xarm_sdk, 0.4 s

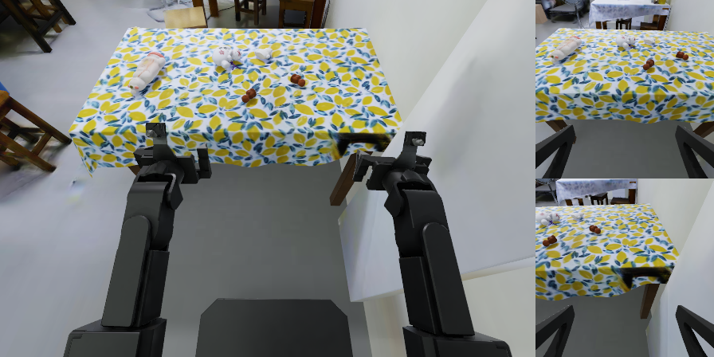R 552 -235 200, 93 -2 -37, -3 -100 -3, 99. L 559 222 213, 93 -1 -36, 0 -100 2, 99. Base. Camera 219 24 646, 52 1 -86, 1 -100 0
right.set_servo_cartesian([551.7, -235.4, 199.9, -176.1, -68.1, -5.3])
right.set_gripper_position(845)
left.set_servo_cartesian([558.8, 222.0, 213.2, 176.4, -69.0, 3.2])
left.set_gripper_position(843)
base.move(0.0, 0.0, 0.0)

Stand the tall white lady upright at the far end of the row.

base.move(13.4, 1.8, 0.1)
